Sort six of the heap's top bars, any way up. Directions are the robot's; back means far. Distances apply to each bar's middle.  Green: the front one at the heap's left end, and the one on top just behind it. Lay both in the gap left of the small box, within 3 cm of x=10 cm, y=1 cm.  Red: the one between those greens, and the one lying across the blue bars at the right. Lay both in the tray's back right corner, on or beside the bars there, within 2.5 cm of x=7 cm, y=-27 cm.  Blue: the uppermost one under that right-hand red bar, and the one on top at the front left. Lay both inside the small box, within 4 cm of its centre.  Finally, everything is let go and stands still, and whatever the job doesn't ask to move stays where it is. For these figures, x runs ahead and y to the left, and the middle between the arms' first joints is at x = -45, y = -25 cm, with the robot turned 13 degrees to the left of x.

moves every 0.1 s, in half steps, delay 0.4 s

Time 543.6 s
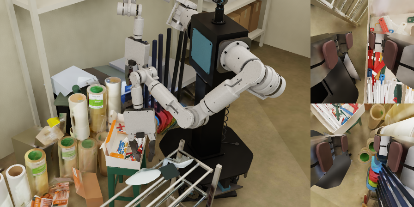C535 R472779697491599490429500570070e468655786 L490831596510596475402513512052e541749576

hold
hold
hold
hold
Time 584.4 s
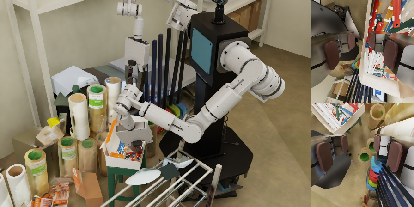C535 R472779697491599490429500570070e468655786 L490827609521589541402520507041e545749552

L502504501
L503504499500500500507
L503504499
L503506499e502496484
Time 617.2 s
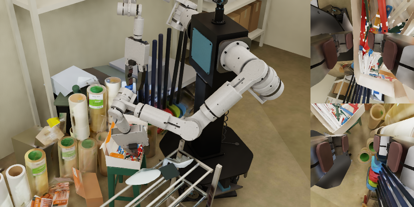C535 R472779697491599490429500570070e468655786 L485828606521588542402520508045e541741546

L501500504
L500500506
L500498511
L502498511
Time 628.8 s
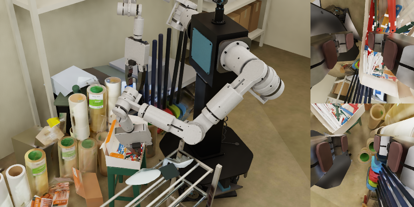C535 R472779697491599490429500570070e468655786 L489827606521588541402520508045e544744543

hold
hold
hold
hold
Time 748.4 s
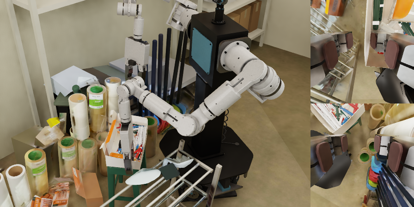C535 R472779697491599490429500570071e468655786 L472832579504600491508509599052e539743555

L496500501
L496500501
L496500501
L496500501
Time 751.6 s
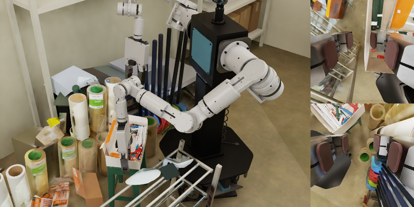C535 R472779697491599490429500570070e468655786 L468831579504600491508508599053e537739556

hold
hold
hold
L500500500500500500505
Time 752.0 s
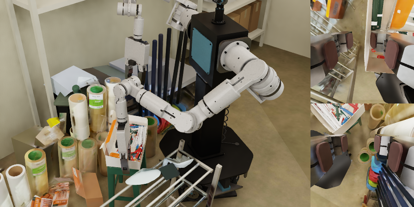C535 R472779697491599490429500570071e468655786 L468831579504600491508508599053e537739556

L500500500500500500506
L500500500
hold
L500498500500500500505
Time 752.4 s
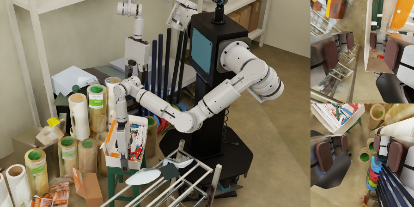C535 R472779697491599490429500570070e468655786 L468831579504600491508508599052e537739556

L500498500500500500505
hold
hold
L499502502500500500505
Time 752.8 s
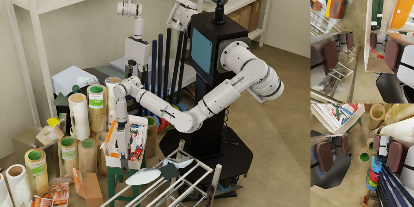C535 R472779697491599490429500570070e468655786 L468831579504600491508508599052e537739556

L500500500500500500505
hold
hold
L500500500500500500506
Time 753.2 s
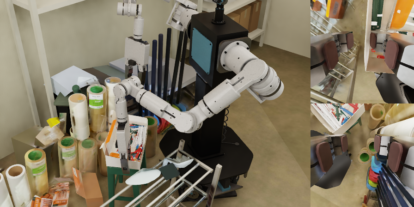C535 R472779697491599490429500570071e468655786 L468831579504600491508508599052e537739556

hold
hold
hold
L500500500500500500506
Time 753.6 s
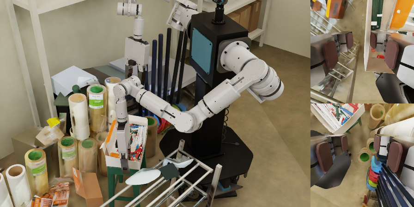C535 R472779697491599490429500570070e468655786 L468831579504600491508508599053e537739556

hold
hold
hold
L500500500500500500507
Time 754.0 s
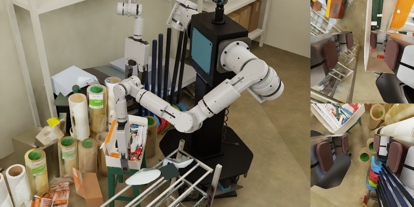C535 R472779697491599490429500570070e468655786 L468831579504600491508508599053e537739556

hold
hold
hold
L500500500500500500506
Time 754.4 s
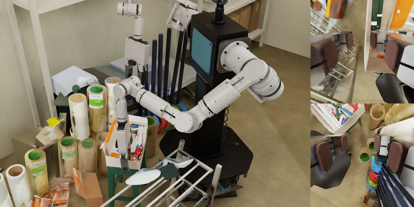C535 R472779697491599490429500570071e468655786 L468831579504600491508508599053e537739556

hold
hold
hold
L500500500500500500508
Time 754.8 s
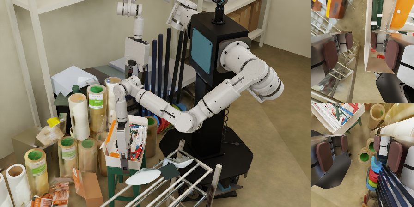C535 R472779697491599490429500570070e468655786 L468831579504600491508508599054e537739556

L510492502500500506500
L519482505501498515500
L521490506501494526500
L519498505500492534507
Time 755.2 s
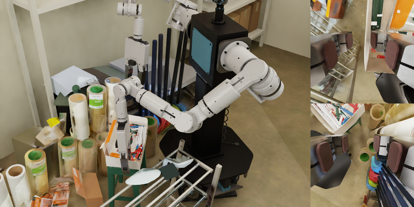C535 R472779697491599490429500570070e468655786 L468831579504600491508508599054e538740555

L519508507501496526500
L514514507501498515500e552560509
L508508503500498506505e529538519
L507504509
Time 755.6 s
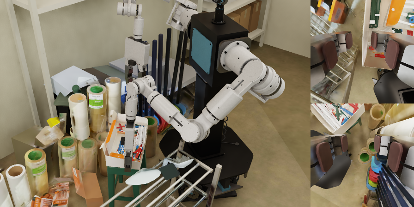C535 R472779697491599490429500570071e468655786 L470828580489599491502509600055e545749550

L499500502
hold
L500500500500500500508
hold
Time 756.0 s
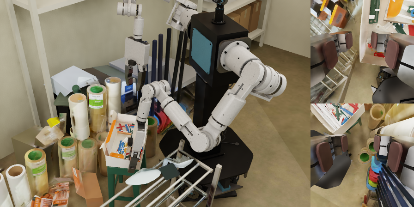C535 R472779697491599490429500570070e468655786 L473830581479597491499509600053e555760549

hold
L500500500500500500505
L500500500500502500505
hold
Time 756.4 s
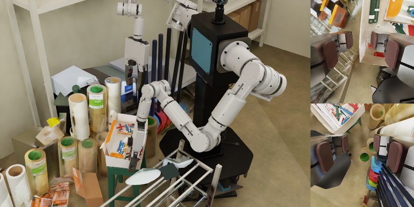C535 R472779697491599490429500570070e468655786 L473830581479597491499509600051e555760549

hold
L501500498500500500508
L500500500
hold
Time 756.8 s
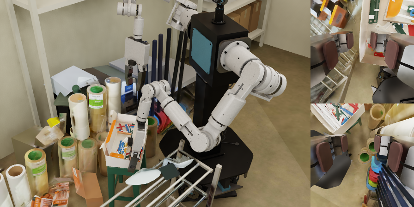C535 R472779697491599490429500570071e468655786 L473830581479597491500509600049e555760549

hold
L500500500500500500506
hold
hold
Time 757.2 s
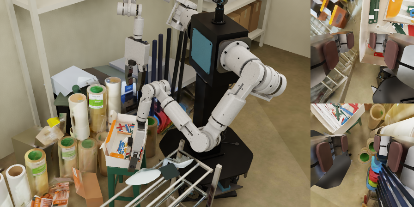C535 R472779697491599490429500570070e468655786 L473830581479597491500509600048e555760549

L501500498500500500508
hold
hold
hold
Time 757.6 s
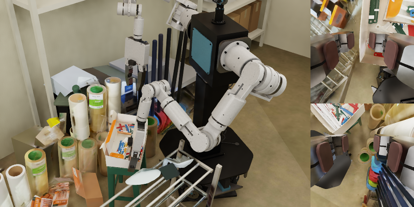C535 R472779697491599490429500570070e468655786 L473830581479597491500509600050e555760549

L500500500500500500506
hold
hold
L500500500500500500507
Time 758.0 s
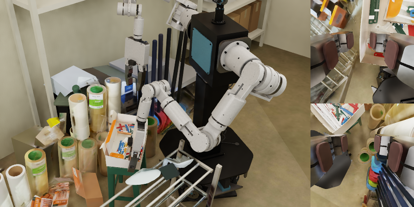C535 R472779697491599490429500570071e468655786 L473830581479597491500509600052e555760549

hold
hold
hold
L500500500500500500507
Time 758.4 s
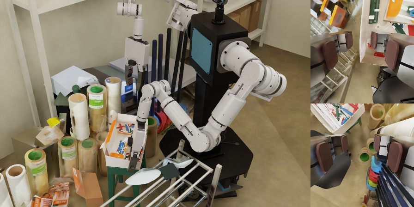C535 R472779697491599490429500570070e468655786 L473830581479597491500509600055e555760549

hold
hold
L500500500500500500506
hold
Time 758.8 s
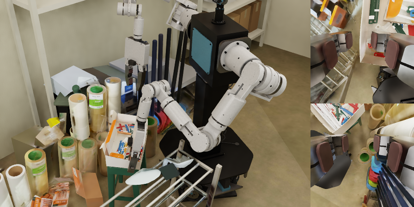C535 R472779697491599490429500570070e468655786 L473830581479597491500509600054e555760549

hold
hold
L499500502500500500509
hold
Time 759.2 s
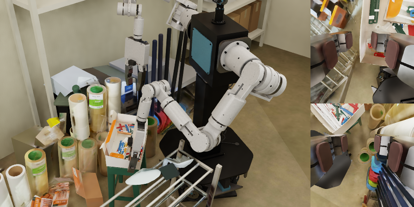C535 R472779697491599490429500570071e468655786 L473830581479597491500509600052e555760549

hold
L500500500500500500506
hold
hold
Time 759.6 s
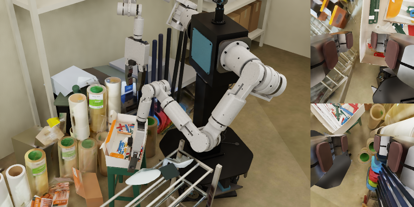C535 R472779697491599490429500570070e468655786 L473830581479597491500509600051e555760549

hold
L500500500500498500508
hold
hold
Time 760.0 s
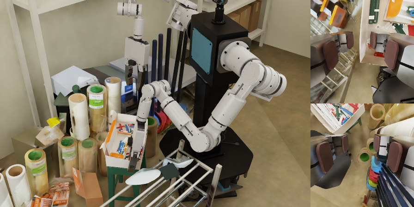C535 R472779697491599490429500570070e468655786 L473830581479597491500509600049e555760549

L500500500500500500505
hold
hold
hold
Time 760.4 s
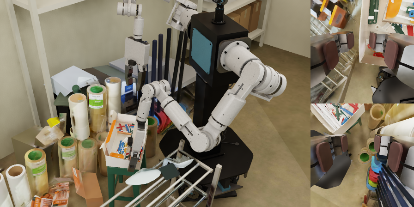C535 R472779697491599490429500570071e468655786 L472830581479597491500509600049e555760549

L500500500500500500508
hold
hold
hold
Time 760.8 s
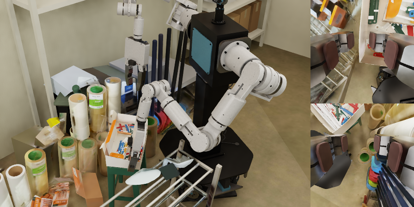C535 R472779697491599490429500570070e468655786 L472830581479597491500509600051e555760549

L500500500500500500507
L498500499
L496502499
L496504499500500500507
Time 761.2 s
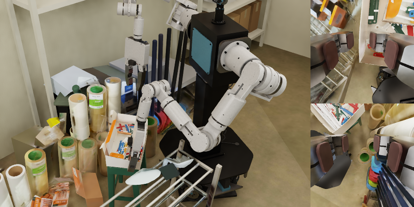C535 R472779697491599490429500570070e468655786 L472830581479597491500509600052e555760549

L496502501e506514524
L496502501e507516528
L500504506
L499504502500502500507
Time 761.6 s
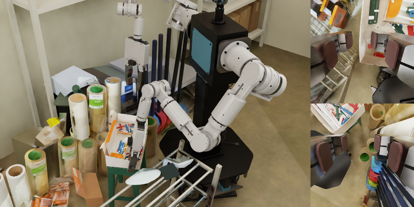C535 R472779697491599490429500570071e468655786 L472830581479597491500509600055e555760549

L497504501
hold
L500504500500500500507e505508515
L500504500e506510517
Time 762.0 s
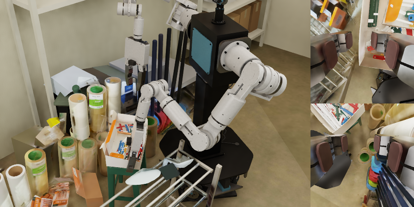C535 R472779697491599490429500570070e468655786 L471830581478597491500509600054e555762553

L501504503
L500504500
L500504500500500500507
L500504500
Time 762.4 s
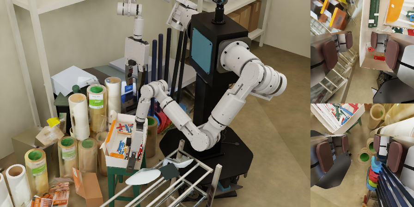C535 R472779697491599490429500570070e468655786 L470830581478597491500509600052e556762554

L500504500
L500504500500500500507
L502504501
L503504499
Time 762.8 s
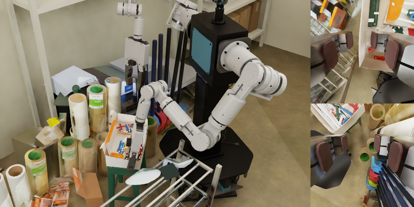C535 R472779697491599490429500570071e468655786 L471831581479597491500509600050e556763555

L500500500
hold
L502500501
L503498499
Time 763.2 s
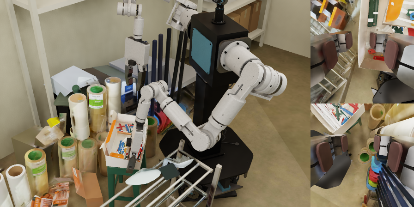C535 R472779697491599490429500570070e468655786 L471831582478597492500509600052e557763555

L503496499
hold
hold
L504502499
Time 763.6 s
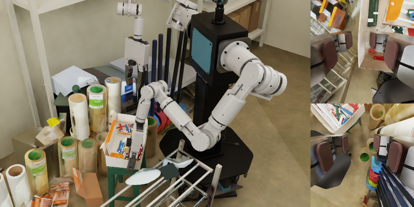C535 R472779697491599490429500570070e468655786 L471831582478597492500509600052e557763555

L506502500
L506502500
L507502498
L506502500
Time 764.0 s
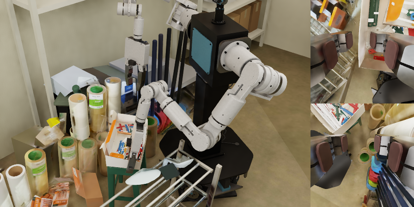C535 R472779697491599490429500570071e468655786 L471831581478597491500509600053e557763555

L506504500
L506504500e509510510
L507502498e509510512
L506502502
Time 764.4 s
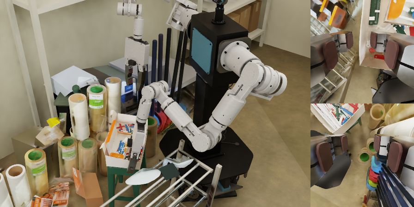C535 R472779697491599490429500570070e468655786 L472831581478597491499509600052e558764554

hold
L504500499
L504500499
L506500500
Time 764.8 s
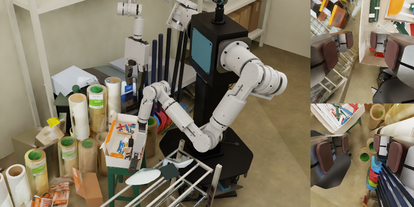C535 R472779697491599490429500570070e468655786 L473832581478597491500509600052e559765555

L506500500
L504504499
L504504499
hold
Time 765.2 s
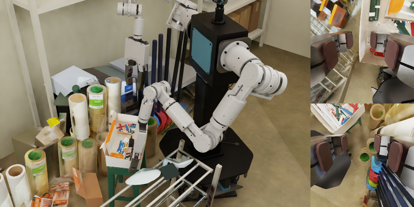C535 R472779697491599490429500570071e468655786 L474832581478597491499509600052e559766556

Le503506510
Le503504510
L501504503
L500500500
